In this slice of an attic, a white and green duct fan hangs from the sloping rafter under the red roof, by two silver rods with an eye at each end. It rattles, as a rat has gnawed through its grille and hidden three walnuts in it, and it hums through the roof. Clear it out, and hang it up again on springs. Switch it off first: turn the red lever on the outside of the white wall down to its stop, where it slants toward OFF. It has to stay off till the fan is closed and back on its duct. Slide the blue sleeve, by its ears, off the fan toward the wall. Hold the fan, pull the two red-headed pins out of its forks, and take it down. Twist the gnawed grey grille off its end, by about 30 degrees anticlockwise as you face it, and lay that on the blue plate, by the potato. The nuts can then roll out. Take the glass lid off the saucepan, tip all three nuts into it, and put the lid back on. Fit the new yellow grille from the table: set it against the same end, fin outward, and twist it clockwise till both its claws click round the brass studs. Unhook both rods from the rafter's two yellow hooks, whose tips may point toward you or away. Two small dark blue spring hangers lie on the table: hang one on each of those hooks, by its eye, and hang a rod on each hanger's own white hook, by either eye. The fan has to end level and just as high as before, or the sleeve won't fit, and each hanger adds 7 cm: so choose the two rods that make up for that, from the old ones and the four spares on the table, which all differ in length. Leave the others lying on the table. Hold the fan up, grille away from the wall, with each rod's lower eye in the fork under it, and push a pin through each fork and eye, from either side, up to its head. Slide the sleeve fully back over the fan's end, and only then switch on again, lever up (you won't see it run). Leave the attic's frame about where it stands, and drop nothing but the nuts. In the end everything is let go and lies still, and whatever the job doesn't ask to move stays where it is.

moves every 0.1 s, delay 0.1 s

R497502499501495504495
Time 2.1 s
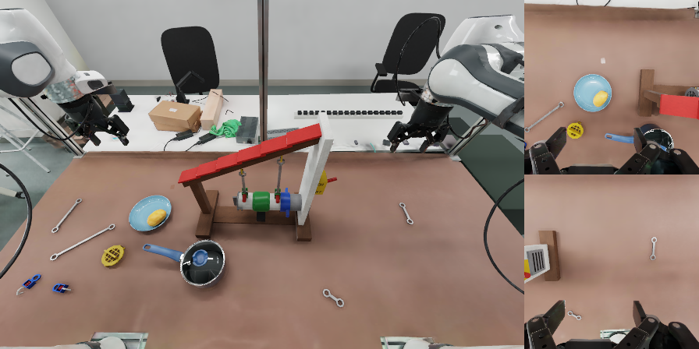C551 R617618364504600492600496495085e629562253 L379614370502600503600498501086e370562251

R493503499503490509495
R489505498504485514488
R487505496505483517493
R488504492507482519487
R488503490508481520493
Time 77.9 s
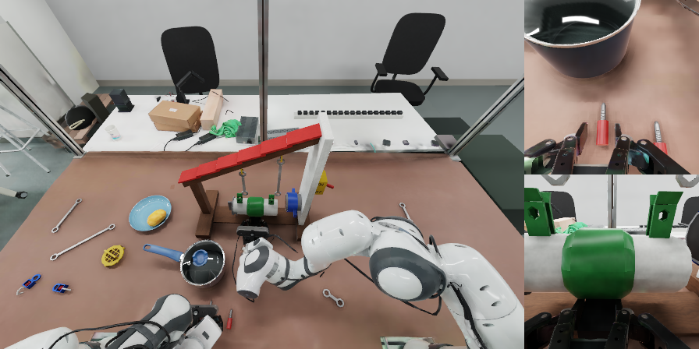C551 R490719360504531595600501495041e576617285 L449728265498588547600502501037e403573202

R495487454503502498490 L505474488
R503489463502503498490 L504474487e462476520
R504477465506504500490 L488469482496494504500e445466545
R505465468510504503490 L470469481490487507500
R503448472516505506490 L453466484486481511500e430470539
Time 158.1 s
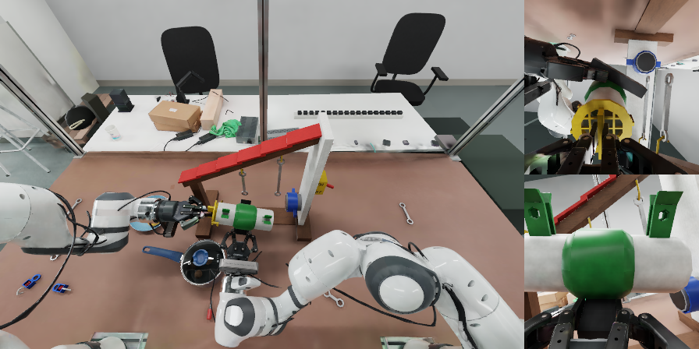C551 R480680334508485598597522495040e569621279 L456660334600504498502508600007e376565260

R498498499 L504501499
R498498499 L503501499
R498498499 L503501499
R498498499 L503501499
R498498499 L503501499
R498498499 L503501499
R497498499 L503501499
R497498499 L503501499
R497498499 L503501499
R497498499 L503501499
R497498499 L501501499
R497498499 L500501500
R497498499 L501501500
R497498499 L501502500
R497498499 L504502500
R497498499 L506503500
R497498499 L506503500
R497498499 L506503500
R497498499 L506503500
R497498498 L506503499
R497498498 L506503499
L503501500
R498499500
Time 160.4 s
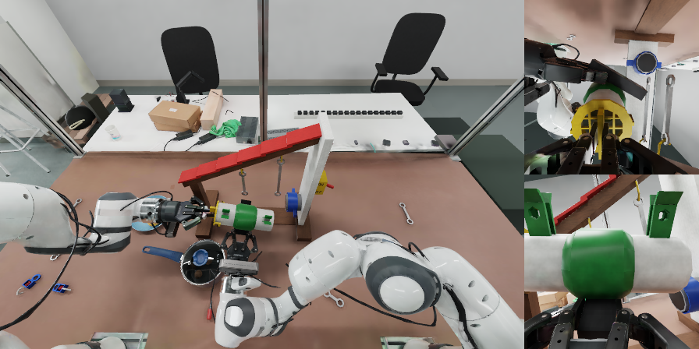C551 R481680334509485598597522495040e569621279 L457660334600504497502508600007e376565260

R498499500
R498499500
R498499500
R498499500
R498499500
R498499500
R498499500
R498499500
R498499500 L501501500505502500493
R498499500 L501500499510503500493
R497499500 L500500499515504500493
R497499500 L500500498518506499493
R497499499 L500500497520507499493
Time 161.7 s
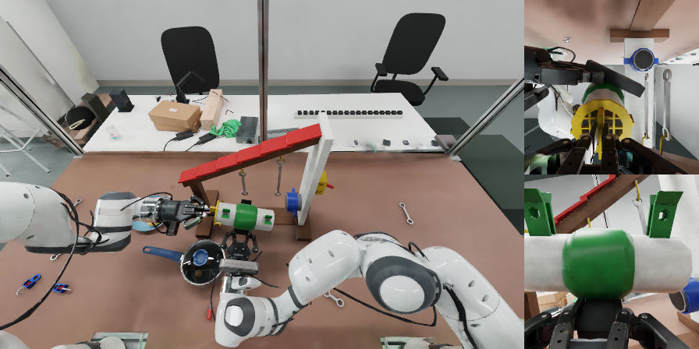C551 R481680334509485598597522495040e569621279 L457660335600504498503498600007e377566261

R496499498 L500501496521508500493
R495499498 L499501495521509500493
R495499497 L499501495521509500493
R494499497 L498500495521509500493
R494500497 L498499495522509500493
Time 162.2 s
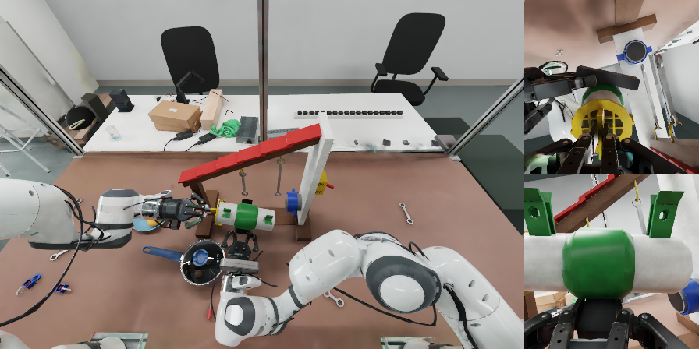C551 R482680335509484598597522494040e570621280 L458660335600505494507473596007e377566262

R494500497 L498499495520508500493
R493500497 L497500497518507500493
R493500497 L497501497512506500493
R493500497 L496501498507505500493
R493500497 L495500498502503500493
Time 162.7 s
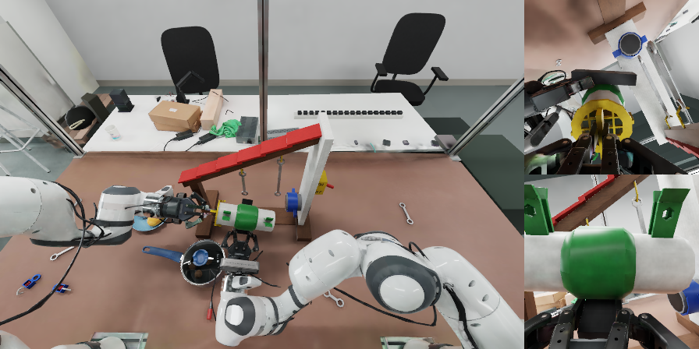C551 R482680335510484598597522494040e570621280 L458660334599506489512456589008e378567263

R493500497 L495500498498502500493
R493500497 L495500498497502500493
R493500497 L495500498497502500493
R493500497 L495500498497502500493
R493500497 L495500498498502500493
R493500497 L495500498
R493500497 L495500498
R493500497 L495500498
R493500497 L495500499
R493500497 L495500499
R493500497 L495500499
R493500497 L495500499
R493500497 L495500499
R493500497 L495500499
R493500497 L497499498502503499493
R493500497 L500499498507504499493
R493500497 L500499498512506499493
R493500497 L500499498515507499493
R493499497 L500500498514507499493
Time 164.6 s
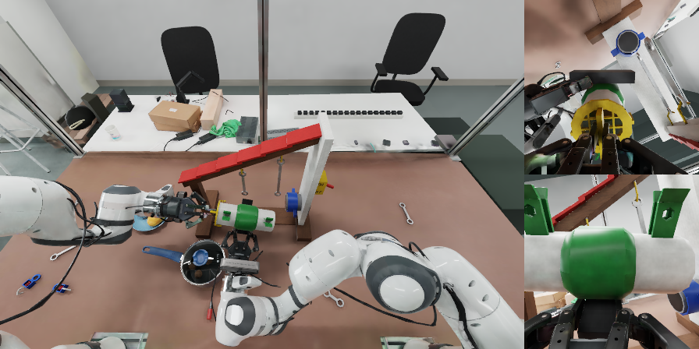C551 R482680335510484598597522494040e570621280 L458660334599506488513449585008e378567263

R493499497 L500499498513506499493
R493499497 L500499498509505499493
R493500496 L499499498507504500493
R492500496 L499499498501503500493
R492500496 L498499498496502500493
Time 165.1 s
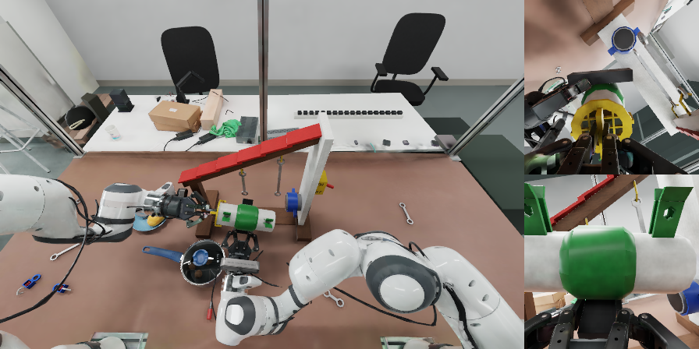C551 R482680335510484598597522494040e570621280 L458660334599506486515442580008e378567264

R492500496 L498499498494501500493
R492499496 L498499498491501500493
R492499496 L498499498492501500493
R492499496 L498498498493501500493
R492499496 L498498498495501500493
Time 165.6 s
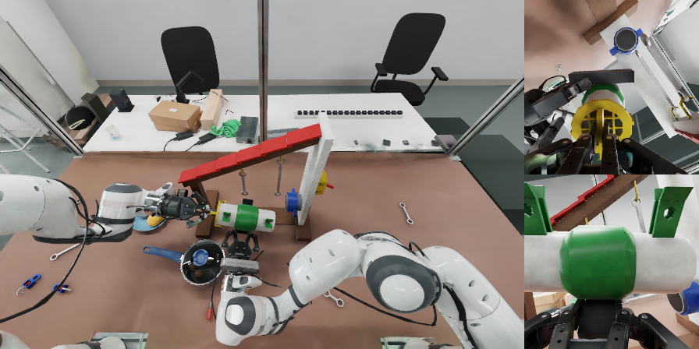C551 R482680335510484598597522494040e570621280 L458660334599506486515445582008e378567264

R492499496 L498498498496501500493
R492499496 L498498498496501500493
R492499496 L498498498496501500493
R492499496 L498498498496501500493
R492499496 L498498498496501499493
R492499496 L498498498497501499493
R492499496 L498498498497501499493
R492499496 L498498498497501499493
R492499496 L498498498497501499493
R492499496 L498498498497501499493
R498510492495498498490 L498498498497501499523
R503520489491497496490 L498498498497501499523
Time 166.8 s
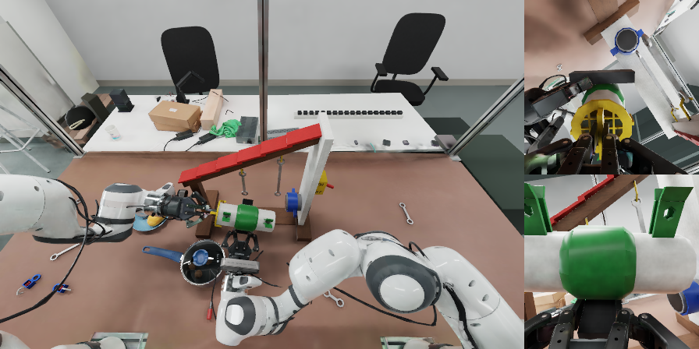C551 R482680335510484598597522494040e570620280 L458660334599506486515446583007e378567264

R510533484486496494490 L497498499497501499523
R518543483482496492490 L496496500497501499511
R523541487483497492490 L495494501
R527547488481498491490 L494491503
R531553486479498490490 L491487506
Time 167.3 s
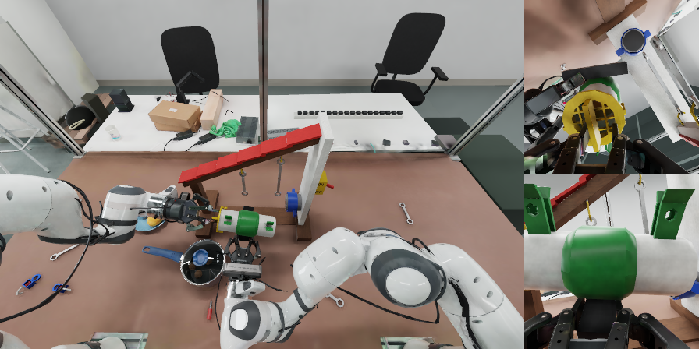C551 R483688330505496600599516496041e572619282 L460663332598507484517448584030e379568266

R531554485480499490490 L490484508
R532556482480499490490 L477482510
R533556480479499490490 L465481512
R529542485484500493490 L462484509
R525535492487502495490 L453492500498498502500
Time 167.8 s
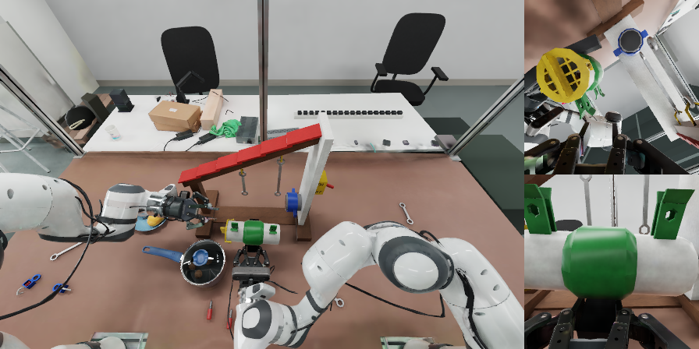C551 R490705324500518598600504499041e577617287 L458662335599506485516447583030e378568266

R521532497490503497490 L447498491497499505500
R519531499491504498490 L446500486497500506500
R516531500493505499490 L444501479496499508500
R514530501494505500490 L443501474495498509500
R512530502496505500490 L443503470495498510500
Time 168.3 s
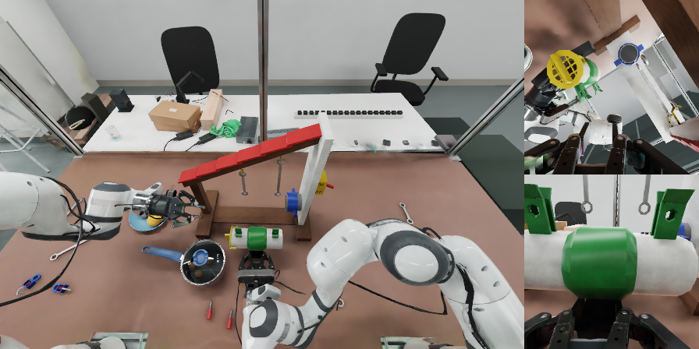C551 R494713322499526597600499502041e580618289 L446665337599511487516448584030e375568267

R510525503497505501490 L454500473496498509500
R508521504498505502490 L454501473496497509500
R505518504498505502490 L453503472496497510500
R503516505499505503490 L448507470495497512500
R502514505499505503490 L457503474496497509500
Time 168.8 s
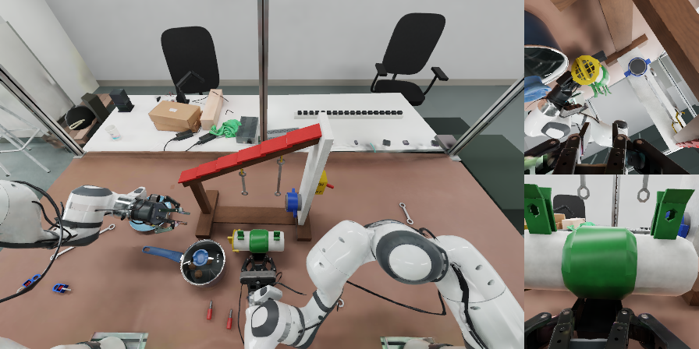C551 R496719321500528596600497501041e580621290 L430669332597522489520453586030e370565261

R502512505499505503490 L456502473496496509506
R501511504499505503490 L454504472496496510506
R501510504500505503490 L449507469495496511505
R502510503500504503490 L458503473496497508500
R502510503500504503490 L458502472496497508500
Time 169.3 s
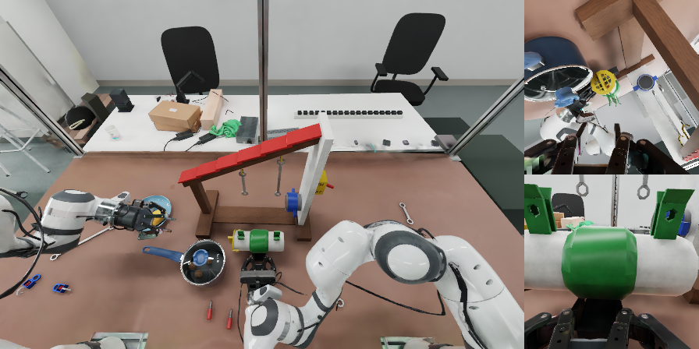C551 R496720321500529596600497501041e580621290 L417674329594532492523457587036e366563255

R502509503500504503490 L457505471496497509500
R502509504500504503490 L452508470495496511500
R502509504500505503490 L460503473496496509500
R502509504500505503490 L459503472496496509500
R502509504500505503490 L458504470496496509500
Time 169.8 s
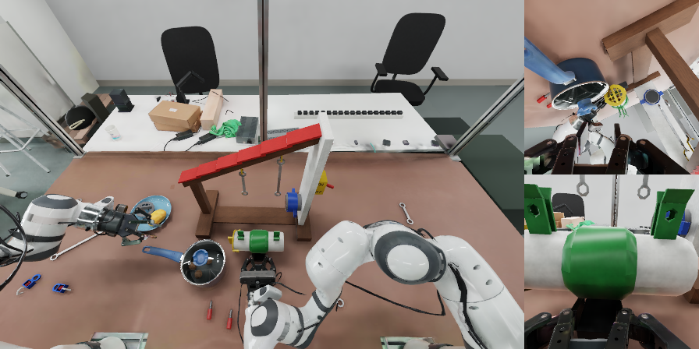C551 R496720321500529596600497501041e579622290 L403679325590542494524462589036e363562251

R503509504500504503490 L454507468496496510500
R503509504500504503490 L463503472497497508500
R503508503500504503490 L462504471497496508504
R503506503500504503490 L460505470496496509500
R502505502500504503490 L455508468496496510500
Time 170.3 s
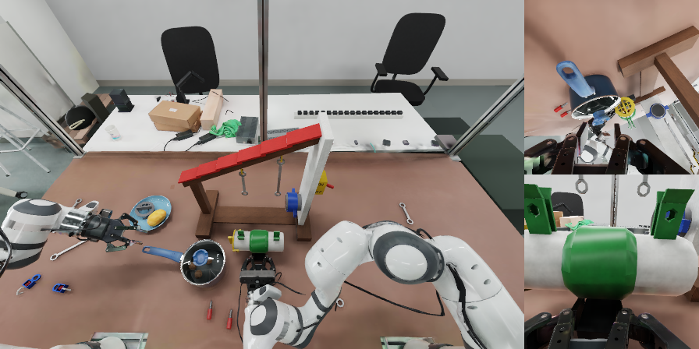C551 R496721322501529596600497500041e579622290 L389684321585553496526466591038e361561246

R502504502500503503490 L464504472496496508500
R503504502500503503490 L464504472497496508500
R503505502500503503490 L462506471496496509500
R503505502500503503490 L457509468496496510500
R503505502500503503490 L466505471497496508500
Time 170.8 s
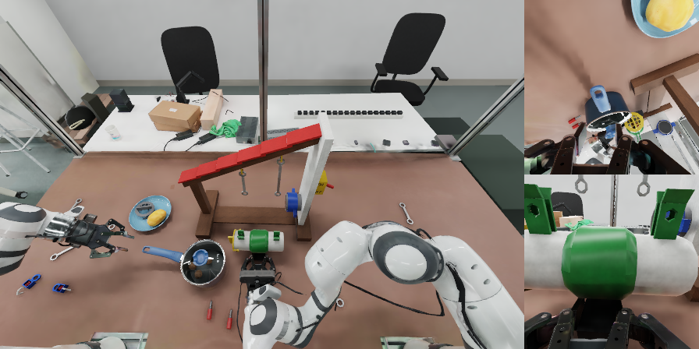C551 R496721322501529596600497500041e579623290 L375688316578562497527472592040e359561243

R503505502500503503490 L465505471497496508500
R503505502500503503490 L464506470497496509500
R503504502500503503490 L459508468496495510500
R502503502500503502490 L468505472497496507500
R502501501 L467505471497495507505
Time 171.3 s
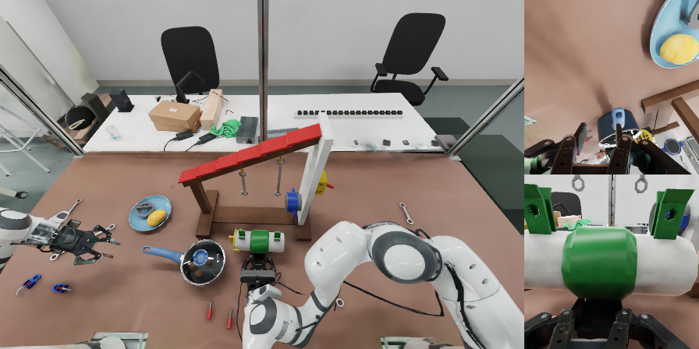C551 R496722322502530595600499498041e579624290 L360693312571571498527477594040e358561241

R501499501 L465507470497496509505
R501497500 L460510468496496510505
R501497500 L469506472497496508500
R501497500 L468507472497496508500
R501497499 L466509470497496509500
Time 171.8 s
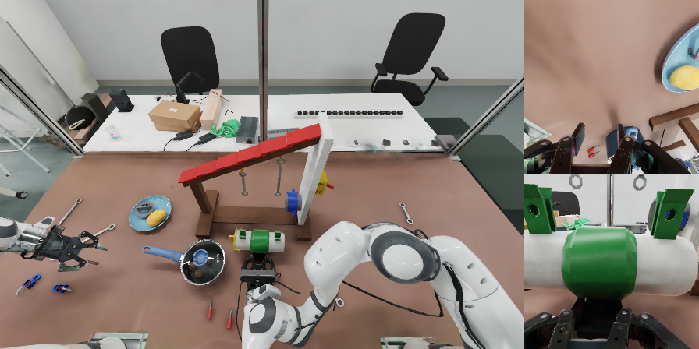C551 R496723322503530595600499497041e579624290 L347697308563578499526481595045e356561240

R501497499 L461512468496495510500
R501497499 L469509471496496507500
R501498499 L468510471496496507500
R501498499 L465512470495496508500
R500498499 L459516468495496510500
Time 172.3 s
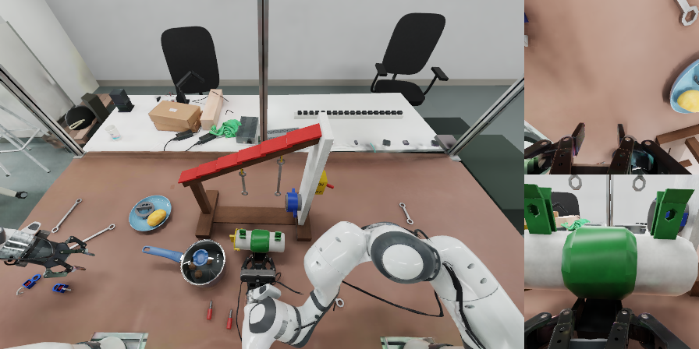C551 R496723322503530595600500497041e579624290 L334701304554584500524484596045e356561240

R500498499 L467514470495496508500
R500498498 L466516469495496508505
R500499498 L464517469494496509505
R501499499 L458519467494496510500
L467515470494497507500
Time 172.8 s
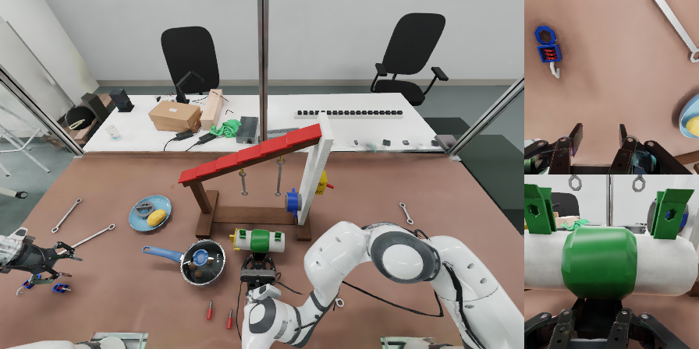C551 R496723322503530595600500497041e579624290 L322705300545589501522488597050e355561240

L465515470494497507500
L461516470494497508500
L454517469494497510500
L464513471495498508500
L465514471495498507500
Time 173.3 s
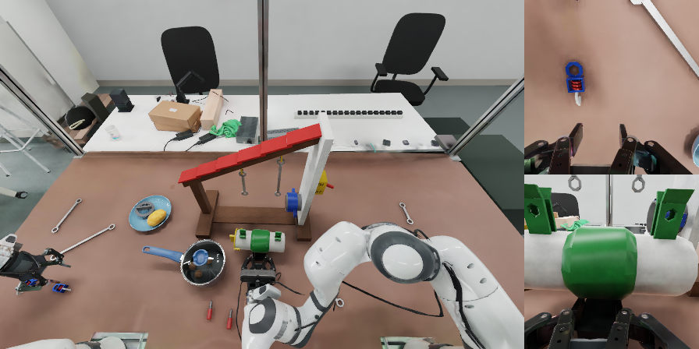C551 R497722322503529596600500497041e579624290 L308711295534594500518493598050e353562245

L467514472495498507500
L467514472495499507500
L470513473495499506500
L479515475496500503500
L487515478497501502500
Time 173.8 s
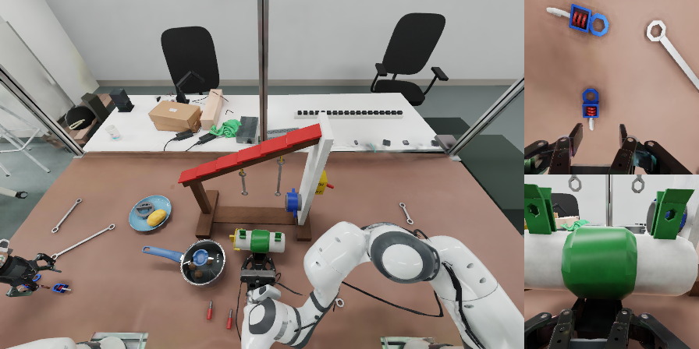C551 R496722322503529596600500496041e579625290 L298715292525597499515497599050e351564250

L493515481
L496514484
L498513487
L500513488
L500513488
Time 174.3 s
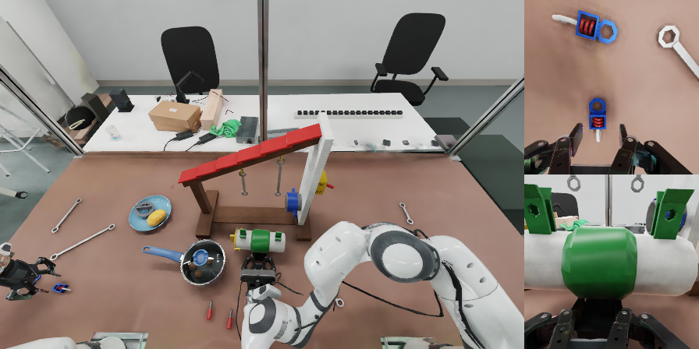C551 R497722322504530595600500496041e579625291 L296720290523597497517499599050e349565255

L500512488
L499508488
L499505488
L498502489
L498501489
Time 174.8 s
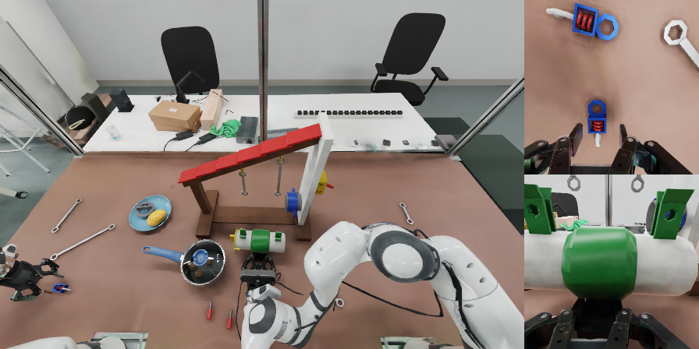C551 R497722322504530595600500496041e579625291 L297723289523597496517500599050e349567258

L498501489
L498501489
L498501489
L498501490
L499501490
L501501493
L502501495
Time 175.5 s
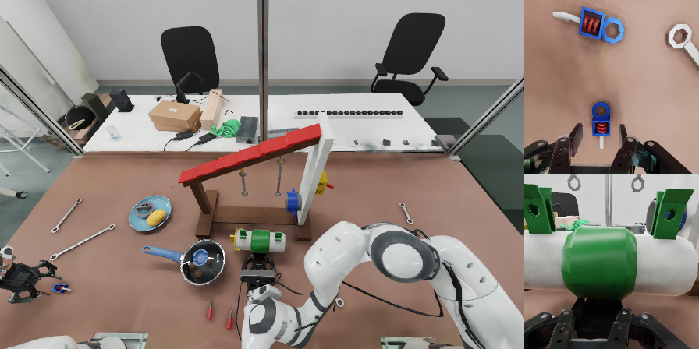C551 R497723322504530595600500496041e579625291 L296723288523597497516500599050e348567258

L503501496
L503501496
L503501496
L503501496
L503501496
L503500496
L503500497
L502499499
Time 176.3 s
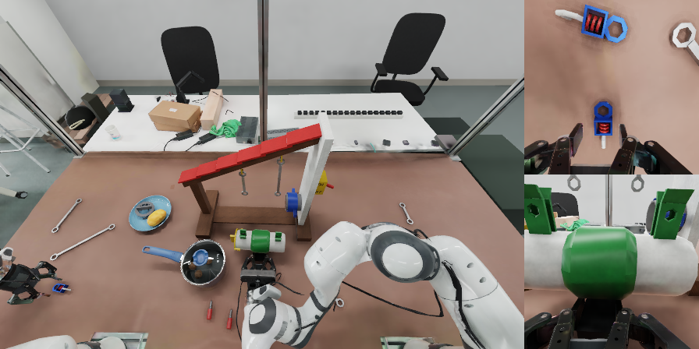C551 R497723322504530595600500496041e579625291 L296723287523597496516500599050e348567258

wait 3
R499502500 L502503500
R499504500 L503507500
R499507500 L504511500
R499510500 L504514500
R500513500 L503516500
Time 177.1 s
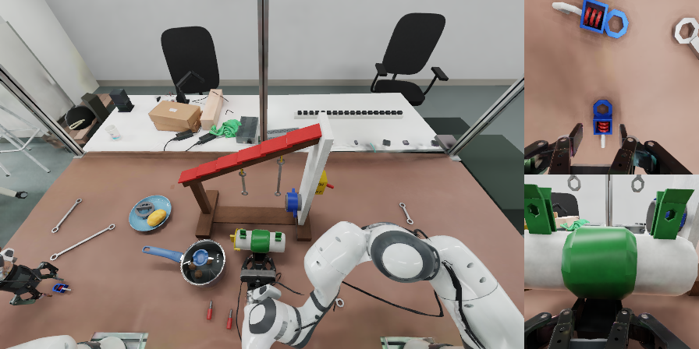C551 R497723322503530595600500496041e579625291 L297724287524597497516499599050e348567259

R500515500 L503517500499501501500
R499516500 L501513500
R499517500 L499508500
R498514500501500500521 L498504500
R497511501501500501521 L497501501
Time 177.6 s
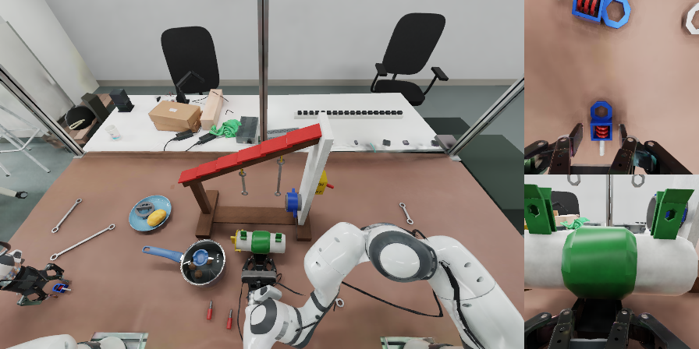C551 R497725322503530595600499497041e579626291 L299729287525597496517500599050e347569263

R496509501501500501521 L497500502
R496507501501501501515 L497500502
R498508500 L497500502
R498508500 L497500502
R498509500 L498500501
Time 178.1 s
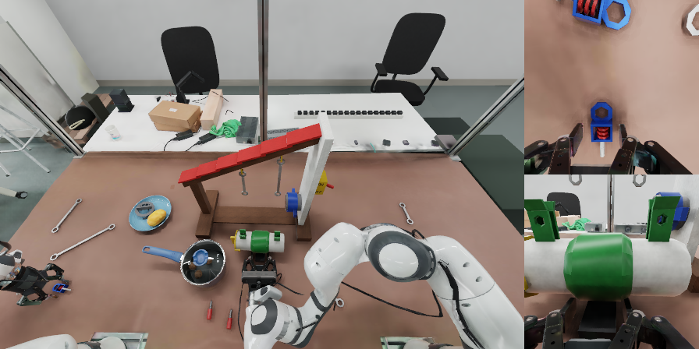C551 R497725322502529596600499498062e579627291 L299729287524597496517500599050e347569263

R498509500
R498509500
R498509500
R498509500
R498509500
R499509500
R500508499
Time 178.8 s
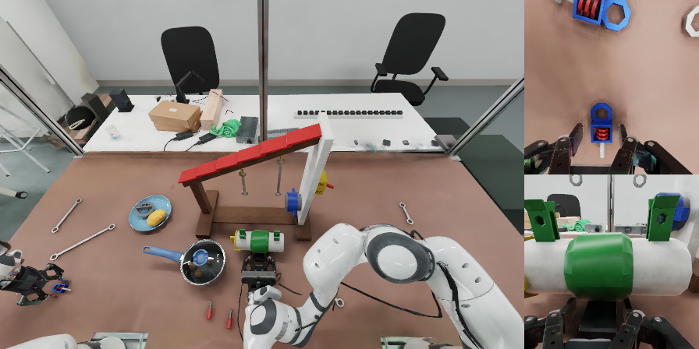C551 R496726322502528596600500498062e578627291 L298729287524597496517500599050e347569263

R501507498
R502505498
R503503484
R503501469
R504499455
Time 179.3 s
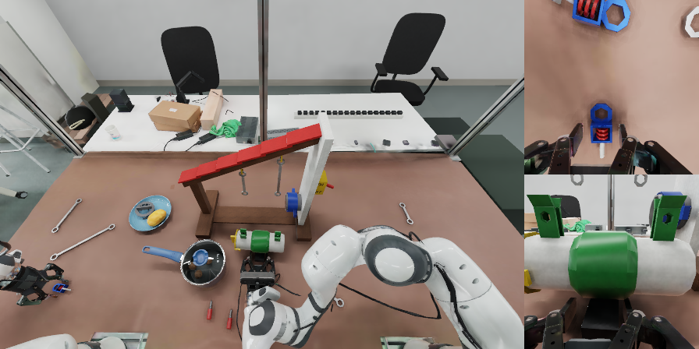C551 R495726322502527596600500498062e577628289 L298729287524597496517500599050e347569263

R506499445497501499500
R508500455497502499500
R513487470496502499500
R517474485496502499500
R519470494495502499500
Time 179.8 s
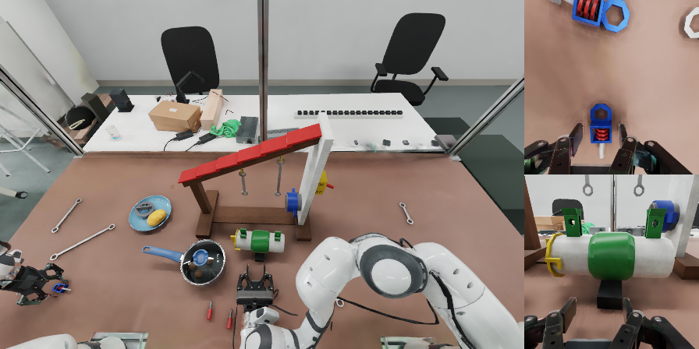C551 R493724307501526597600501498062e572628285 L298729287524597496517500599050e347569263

R522461503496501499492
R523454509496500498492
R525449512497500497492e535456518
R523459509497499496500e530462515
R523459509497498496500
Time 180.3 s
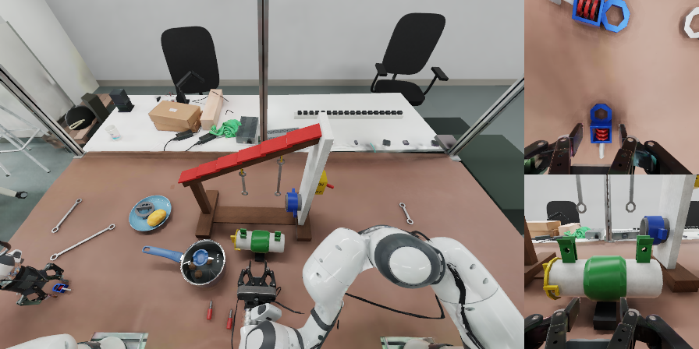C551 R496710309504528596600503495054e577621288 L298729287524597496517500599050e347569263

R523459509497498496500
R522455510497498496500
R520463508497498496500
R519461510497498496492
R519461512497497497492
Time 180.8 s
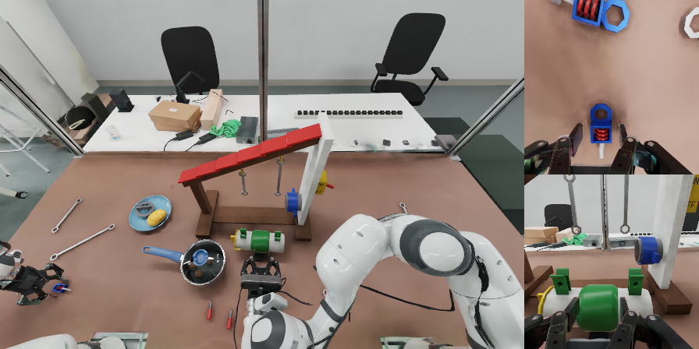C551 R499697313504528596600503495053e585612291 L298729287524597496517500599050e347569263

R519458515496497497493
R518466512496497497500
R519465515497497496500
R519465517497497496500
R519461519497497496500
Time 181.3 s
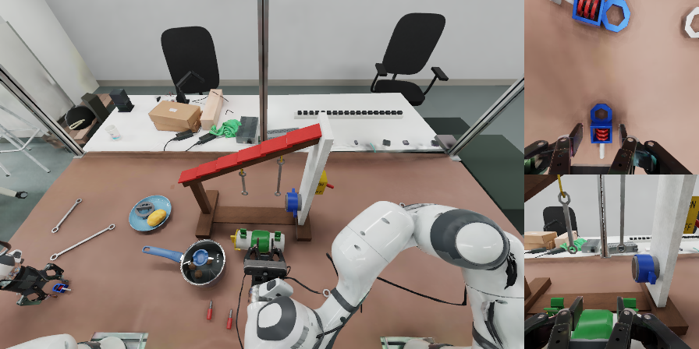C551 R503683320504530595600503495045e595603293 L298729287524597496517500599050e347569263

R517468515497497497500
R517468517498498497496
R517468519498498496500e534465490
R517465522498498496500e536465488
R515470518498497496500
